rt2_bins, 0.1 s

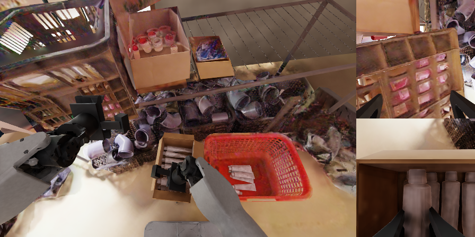R 317 94 663, -4 42 -90, 99 -9 -8, 24. L 457 281 987, 82 -7 -56, -57 -4 -82, 78. Base. Head 0 58. Camera 163 60 1421, 52 0 -85, 0 -100 0

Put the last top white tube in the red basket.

0 127 129 139 129 129 127 225 128 128 128 128 128 128 34 128 128 128 128 128
